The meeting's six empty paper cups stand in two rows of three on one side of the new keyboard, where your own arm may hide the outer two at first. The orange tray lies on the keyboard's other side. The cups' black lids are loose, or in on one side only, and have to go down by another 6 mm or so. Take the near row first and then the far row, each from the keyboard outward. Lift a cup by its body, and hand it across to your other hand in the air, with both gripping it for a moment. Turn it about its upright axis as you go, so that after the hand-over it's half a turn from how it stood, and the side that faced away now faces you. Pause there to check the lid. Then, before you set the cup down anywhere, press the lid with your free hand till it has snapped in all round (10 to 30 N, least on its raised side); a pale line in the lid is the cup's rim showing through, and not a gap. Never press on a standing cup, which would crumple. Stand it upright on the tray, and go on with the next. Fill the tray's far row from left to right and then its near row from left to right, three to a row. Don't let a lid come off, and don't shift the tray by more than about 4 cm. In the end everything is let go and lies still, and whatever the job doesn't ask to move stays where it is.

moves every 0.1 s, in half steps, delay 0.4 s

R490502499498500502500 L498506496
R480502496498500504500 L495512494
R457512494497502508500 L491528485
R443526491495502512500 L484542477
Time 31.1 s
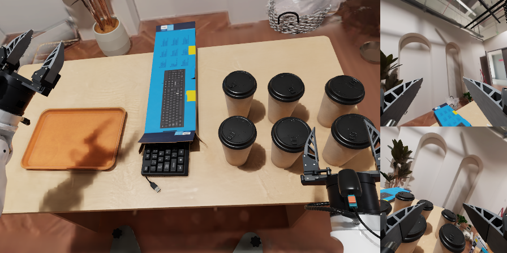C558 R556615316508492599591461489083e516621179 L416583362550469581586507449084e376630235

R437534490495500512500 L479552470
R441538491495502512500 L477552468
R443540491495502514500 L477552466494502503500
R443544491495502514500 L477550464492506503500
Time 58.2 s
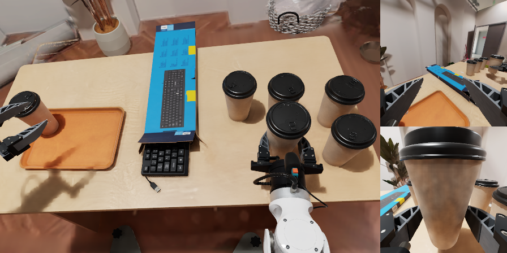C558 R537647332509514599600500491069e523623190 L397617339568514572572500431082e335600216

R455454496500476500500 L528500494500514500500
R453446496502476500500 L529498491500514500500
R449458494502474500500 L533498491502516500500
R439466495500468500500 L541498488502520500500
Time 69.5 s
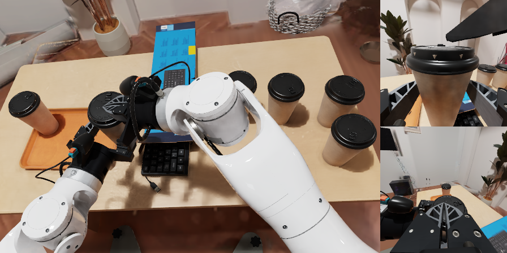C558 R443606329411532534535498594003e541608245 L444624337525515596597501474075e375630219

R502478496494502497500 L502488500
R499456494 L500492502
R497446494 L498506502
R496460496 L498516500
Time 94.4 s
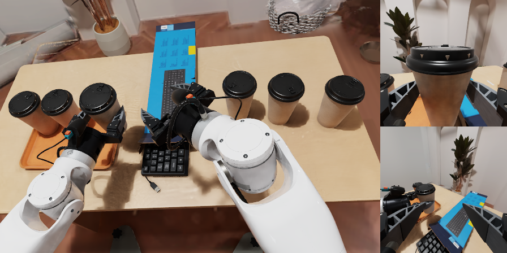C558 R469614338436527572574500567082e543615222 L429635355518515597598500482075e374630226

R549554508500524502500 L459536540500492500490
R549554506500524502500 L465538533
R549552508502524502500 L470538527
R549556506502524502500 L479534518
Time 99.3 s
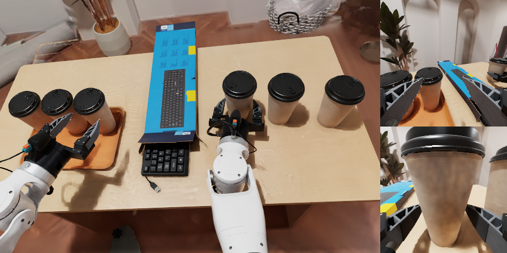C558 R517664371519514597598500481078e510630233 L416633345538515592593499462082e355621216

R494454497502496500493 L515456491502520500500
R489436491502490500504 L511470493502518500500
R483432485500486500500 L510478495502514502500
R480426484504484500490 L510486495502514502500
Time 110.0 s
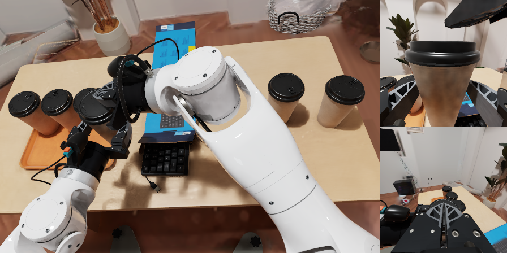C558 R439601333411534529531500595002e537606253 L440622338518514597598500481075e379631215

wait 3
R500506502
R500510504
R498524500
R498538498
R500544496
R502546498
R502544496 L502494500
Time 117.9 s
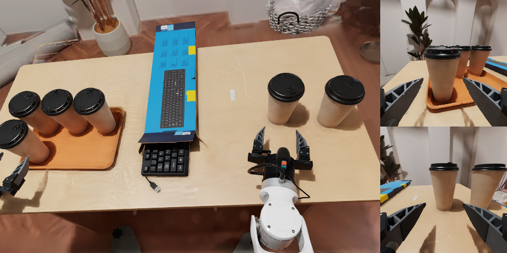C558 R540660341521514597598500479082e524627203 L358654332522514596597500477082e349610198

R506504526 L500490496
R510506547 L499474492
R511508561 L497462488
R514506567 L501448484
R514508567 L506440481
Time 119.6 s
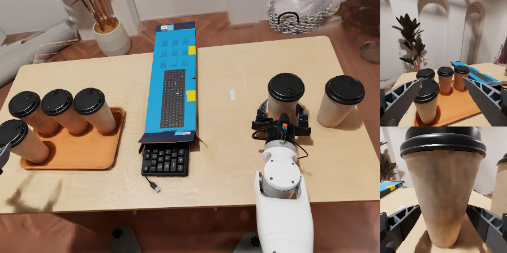C558 R546664366522514597598500478082e522627229 L370623327532514594595499468082e344598188

R498474500500500500494 L542484502500520500500
R496454498500498500494 L546488502502522500500
R487436493502494500504 L540496500500520500500
R481432490502490500500 L534498501500516500500
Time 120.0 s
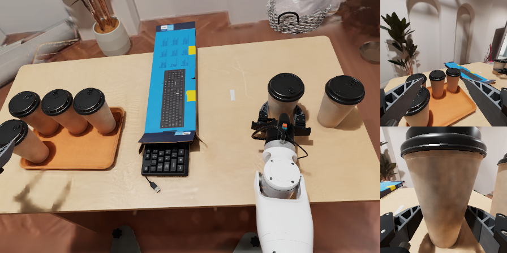C558 R546664366521514597598500478069e522627229 L377618326543514589590500457082e342597191

R479428488502488500500 L532498501500514500500
R489454493502494500500 L520498502502508500500
R483458491502492500500e505500484 L518498502502510502500
R469450485498484500500 L524500500500514502500
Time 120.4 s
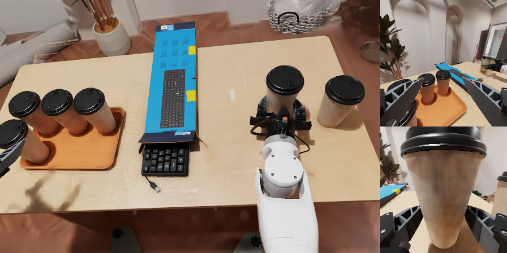C558 R543655365518514597598500482069e524627226 L386616326555514582583499444082e339596195

R467432485502482500500 L528498502500514500500
R479450490502488498500 L520500502500508500500
R473460486500484500500 L522500502502510500500
R460454481500478500500 L530498501502514500500
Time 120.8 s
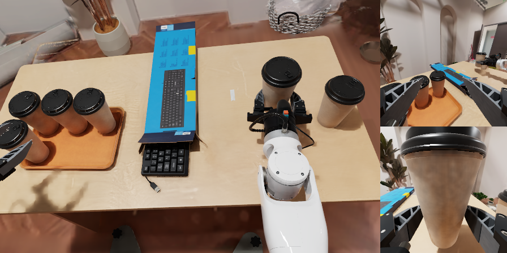C558 R538645363510515598599500490069e527626221 L391616326562514578578500438082e337596199

R460446481502478498500 L532498501500516500500
R450458478502474500500 L538498501500518500500
R446466475502470500500 L544498500500522502500
R441482473500468498500 L548498502502524502500
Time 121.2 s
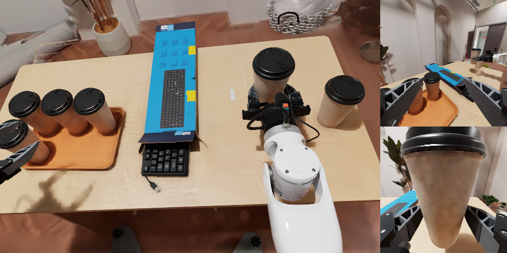C558 R531635361497515599600500503069e531624218 L396617326568514572573500432082e335595203

R439490473500466498500 L547496504502522500500e496506547
R437498471500464500500 L546498502500522500500e500510546
R437502471500466500500 L546496502502522500500
R439504473500468500500 L546498502502522502500
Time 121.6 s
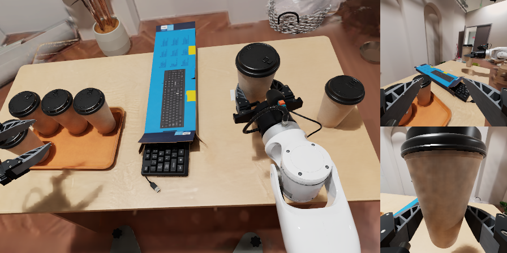C558 R520627356476514596597500524069e537620215 L405617326577514562562500422082e333594211

R437500473500466500500 L546498502502522502500
R439500473500466498500 L545496504502522500500
R439500473500466498500 L547496504500522500500
R437500473500466500500e498500526 L547496504500522500500
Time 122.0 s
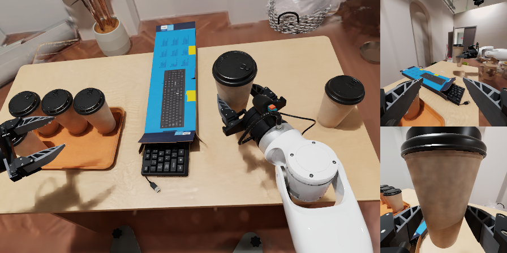C558 R506626350452514587588500548069e541617215 L414617325586514548549499413082e332596220

R438500475500466500500e495502531 L547494504502522500500
R438500475500466500500 L547494506502522500500
R438500475500466500500 L549494504502524500500
R438500475500466500500 L545494504502524500500
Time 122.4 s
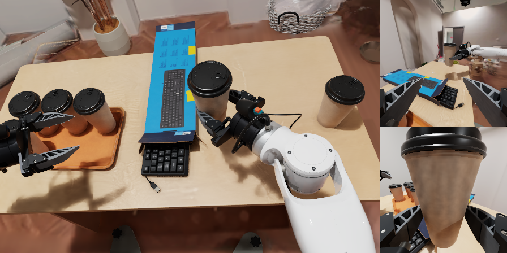C558 R492626344431514571572500569069e543615219 L424617325593514533534499406082e335600230

R438498475500466500500 L539496505502524500500
R437498473500466500500 L533496505502524500500
R435500474500466500500 L528496504502524500500
R436500476500468500500 L520496504502520500500
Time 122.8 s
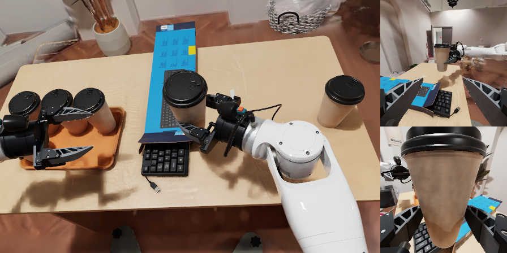C558 R477626337414514548549500587069e542615227 L435617324598514514514499401082e342605242

R440500477500470502500 L514496505500516500500
R463500485500482502500 L508498505500510500500
R471500491500490500500 L504500504
R469500487500490500500
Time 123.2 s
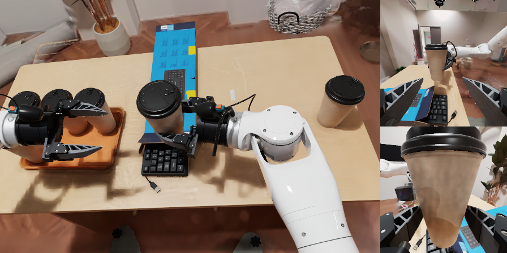C558 R465626331405514528528500596069e539615235 L440617324599514499499500400082e347607251

R467500485500490500500
R473500488500492500500 L502500500
R483498493 Le493486509
R488500495 L500500500502502500500e493486509
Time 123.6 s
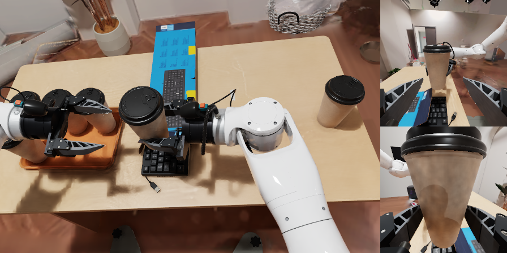C558 R457626328402514515515500599069e536615241 L442616325599514493493499400082e350607255

R486500495500498500500
R483500493
R485500493500498500500
R485498493
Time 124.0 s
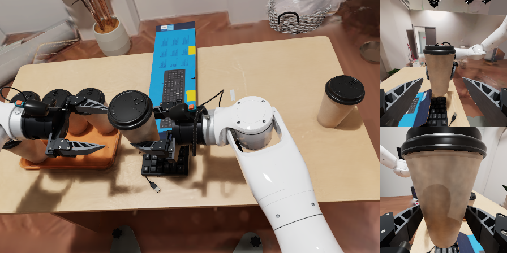C558 R452626326402514511511500599069e534616243 L442616324599513493492500400082e350606256

R485500493500498500500 L500498502
R490500495e504494504
R496500498e504494504 Le494490505
Le494490505
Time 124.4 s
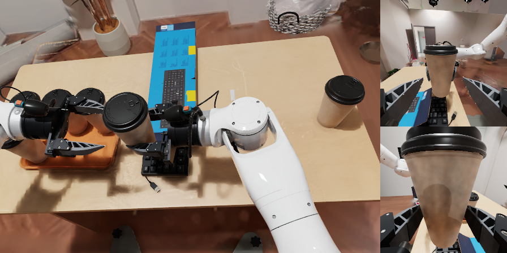C558 R450626325401514509509500600069e533616243 L442616324599514492492500400082e349606256

hold
hold
hold
L514502499
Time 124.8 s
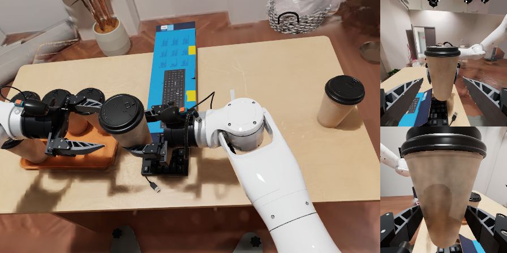C558 R448626324401514508508500600069e534615243 L442616325599514492492500400082e349605256

L528502498
L550504494
L562506493
L561506491
L554506493
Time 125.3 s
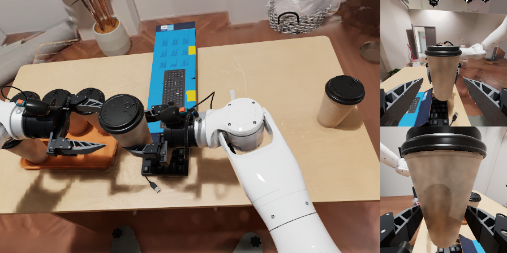C558 R448626324401514508508500600069e534615243 L443617325599514493493500400082e349605257

L538504495
L524502496
L510500497500500500485
L504500498498500500485
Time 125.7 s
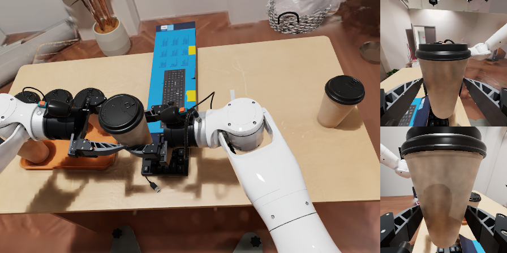C558 R448626324401514508508500600069e534615243 L455618324599514493493500400082e353608259

L502502500498500500492
L502502500500500500492
L500502498500500500492
L500502498
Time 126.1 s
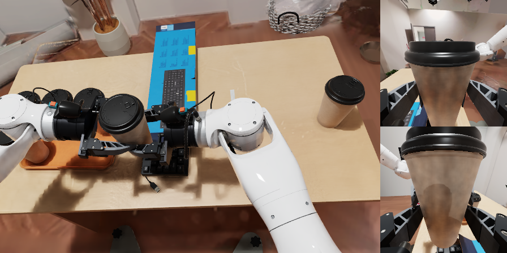C558 R448626324401514508509500600069e534615243 L459618323599514492492500400076e356609260

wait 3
R500500500500500500515
R500500500500500500515
R516500499500500500509
R532500497 L500498502
R554502497 L500498502500490500490
R566504496 L500498502500482500490
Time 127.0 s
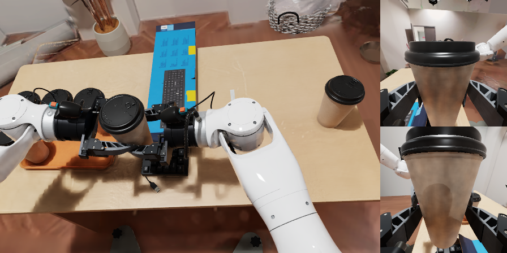C558 R448626324401514508509500600077e534615243 L459619323599514492492500400075e355609260

R568492498 L496502498498474500490
R564478498e537470491 L494502503498468500490
R540456498e536466497 L492502501500468500490
R518442498 L492502501500470500490
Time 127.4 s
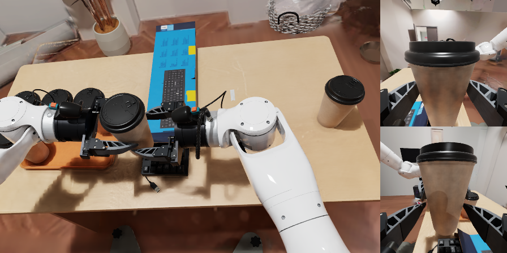C558 R455625323401513508508499600082e537614242 L459618324599514498498501400075e354609258

R504450498 L494504499498480500490
R504448502500504496500 L492504501498482500490
R502438502499508494500 L487504509500476500490
R502440500501506494500 L488504505500478500490
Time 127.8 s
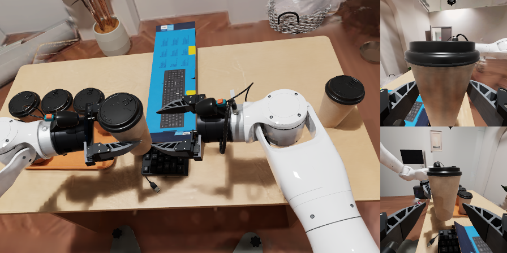C558 R465619323401513508509500600082e543609240 L458618326597514521521501402075e349610248

R502470500 L494504499498490500490
R502490502
R500474502499510492460 L491502509500482500490
R498448504499520486460 L483504516500466500490
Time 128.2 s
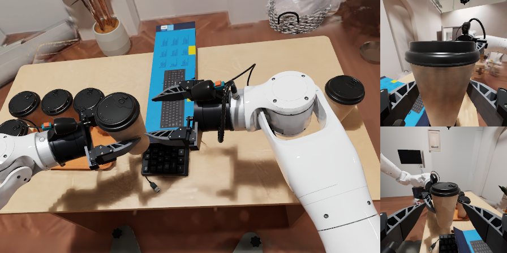C558 R466607323402516511512501599082e547605240 L456619327592514537537500407075e347611242

R490456503498522482460 L483508508500464500490
R482482506496524482460 L483506510500462500490
R469498509499518486470 L483506510498462498490
R461506509497514488487 L485504509498464498490
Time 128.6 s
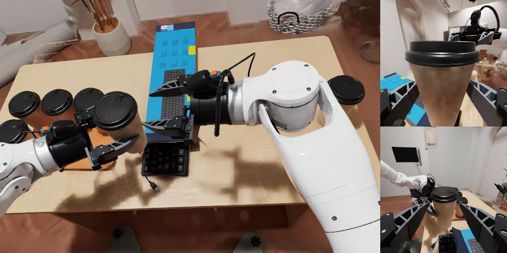C558 R466601324404521517518501598058e549603239 L454619329587514548548500413075e347612238

R455508512497508494500 L485504509500464498490
R453506512 L487504509500462498490e549540466
R453510516 L487508509498462498490e557540469
R457510518 L489504509498464496490
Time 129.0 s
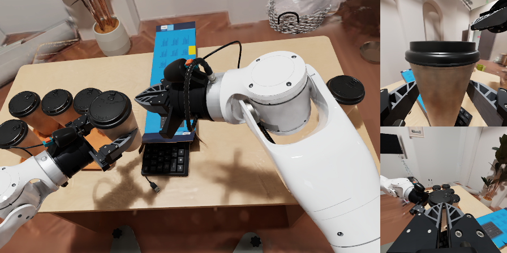C558 R461597326411532532533500594005e550601238 L449621333569514571572501430075e350616230

R475506510 L494502505498480498490
R479506510 L500502502500484498490
R477508512 L493502507500478500490
R477508510 L500504502498482500490
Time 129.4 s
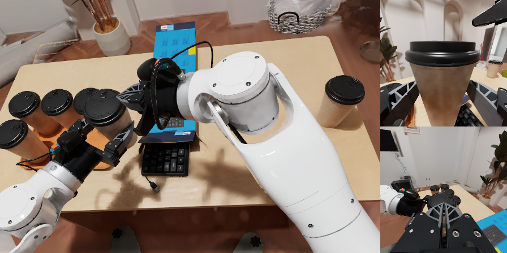C558 R452598329412534533535500594003e545604244 L444622336545514588589501454075e359623224

R485506509e495494512 L498502502500486500490
R487506507e499494512 L500502502500492498490
R489508507 L500502502500494498490
R489506507 L498500502500494500490
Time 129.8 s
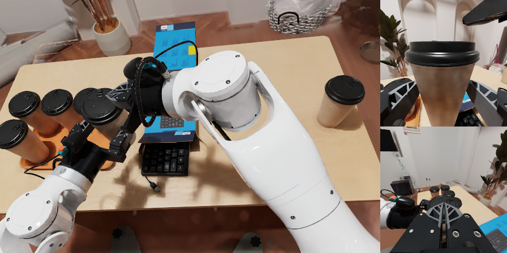C558 R446599331412533533535500594003e542606247 L442622337530514594595500470075e367627222

R489504507 L500502500500494500490
R487506507 L500502500500494500490
R492506505
R498504502
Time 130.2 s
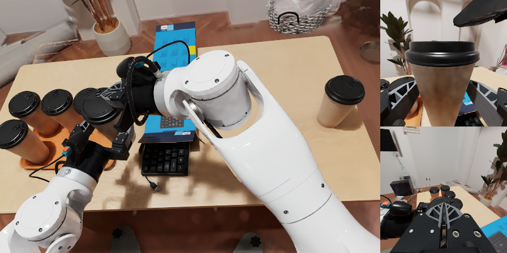C558 R443600332412533533535500594003e540605249 L442622337525514596597500475075e370629222

R502504504
R502504504
R502504502
hold
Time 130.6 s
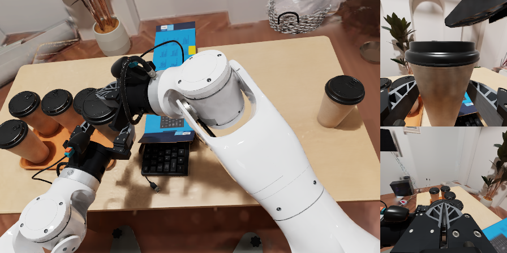C558 R441600332412533533535500594003e539606251 L442622337522514597597500478075e372629221

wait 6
R500506500
R500512502
R500526500
R498536500
R500540498
R500542498 L500494502
R502542498 L502490502
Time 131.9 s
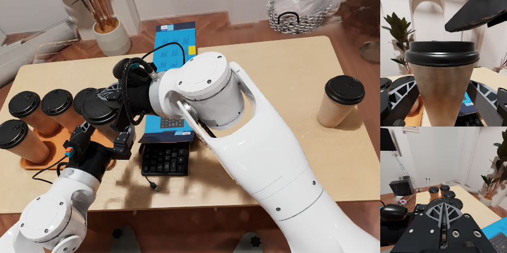C558 R441602333412534533535500594003e539606250 L442622337522514597597500478075e372630221

R502538498496500496500 L502488502
R502534498493500495500 L502486502
R502530496493500495500 L502486502
R502504496493502495500 L502488502
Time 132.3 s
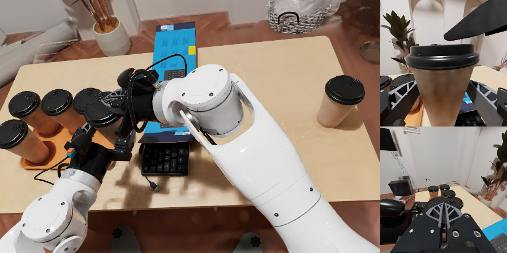C558 R441606333411531534535498594003e539608248 L442624337522515596598500478075e372630221

R502476496493502495500 L502488502
R500454498 L500490502
R500442498 L498504500
R500460500 L496518498
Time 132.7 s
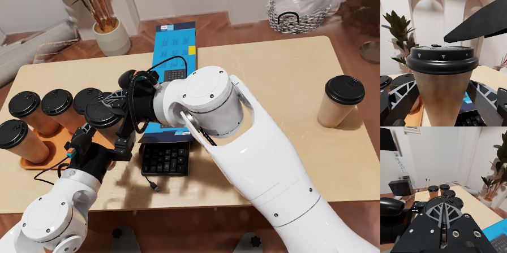C558 R441607333411532534535499594003e539608248 L442624337522515596598500478075e372630221

R498478500 L498520498494498503490
R498494498 L498518498
R498494498 L500510498
R498496498 L500508498
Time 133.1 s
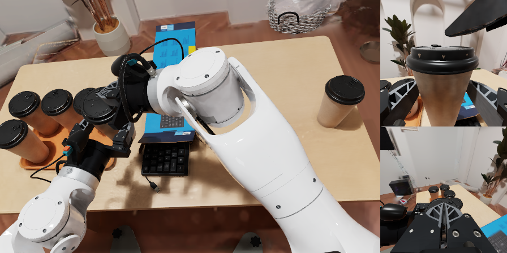C558 R442599333413535534536501593003e539605251 L442620338523512597597499477075e372630222

R498496498 L500506498
R498496498
R498496498
hold
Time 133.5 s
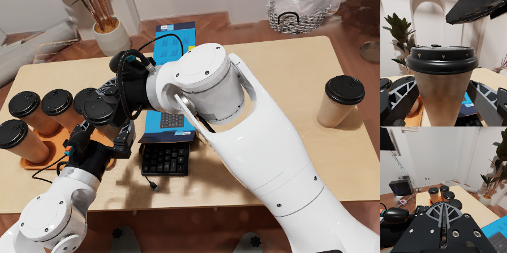C558 R442598333413535534536500593003e539605252 L442622338522514597598500478075e372630222

hold
hold
hold
R510500501500502502540 L496502500
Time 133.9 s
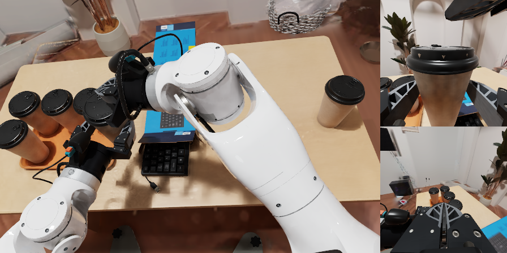C558 R441598333412535533536500593003e539605252 L442622337522514597598500478075e372630221

R522500500502506502540 L492504501
R546504502500512500540 L480506504
R562502501500516502540 L472510504502498500490
R572502502502522502534 L462516503
R572504500500522502517 L456522504500498502490
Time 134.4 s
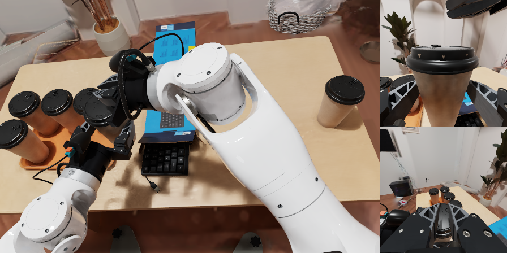C558 R442597333412534534537500593026e540605250 L442623337521514597598500478075e372630221

R570504500500522502505 L454520504
R570504502502526502500e531490439 L456518504500496500490
R570504498502526502500e529488437 L456520504
R572506498502526500500 L458520504500496500490
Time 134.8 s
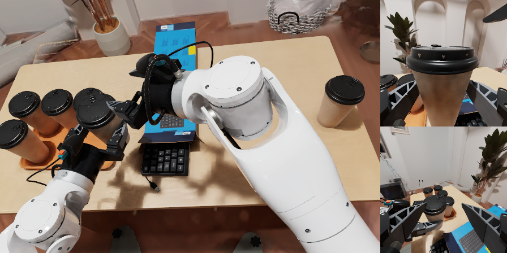C558 R455597333417532545548500588080e545606241 L436625338520514597598499480075e368628219

R570506500502526502500 L456520504
R570506498502524502500 L458518504500496502490
R570514498500524502500 L456518506
R570518500502526502500 L458518506500496500490
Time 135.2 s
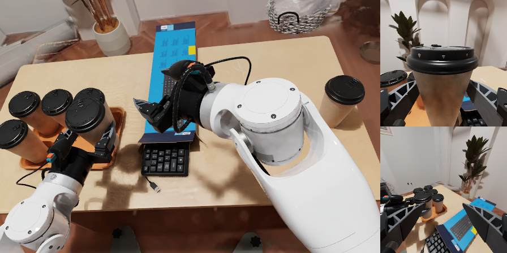C558 R470597333426530560563500577082e551605229 L427629339518514597598499482075e363626216

R566528498502524502500 L456520504
R562532499502524502500 L458520504500496500490
R560538499500524500500 L456520504
R558542499500522500500 L458518504500496500490
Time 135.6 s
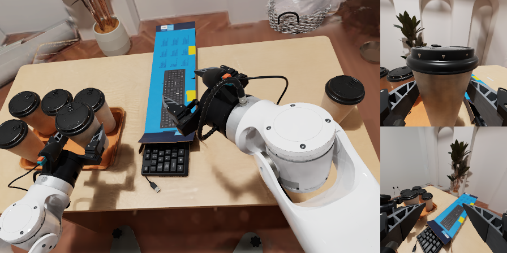C558 R484599334438527573576500565082e552605217 L418633340515514598599500485075e360623214

R558544499502520502500 L456518504
R558546499500520502500 L458518504500498502490
R560548499500522502500 L456520504500496502490e495494488
R558544499502522502500 L456520504e497496488
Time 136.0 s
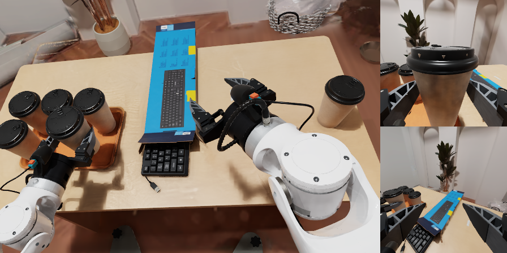C558 R497605334451525584586499551082e550607206 L409638340512514598599499488075e357621212

R558548499500522500500 L456520504
R560546499500522500500 L456520506500496500490
R560546499500520502500 L459522508
R558546499500520502500 L461524508
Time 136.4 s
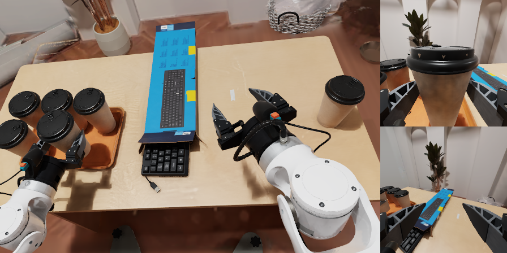C558 R509613334464523590593500537082e546609199 L401642341510514598599500490075e355619210

R560546499502522500500 L463524511500498502490
R558548497502522500500 L467522515
R556550497500520502500 L477516516
R556550497500520502500 L481514516
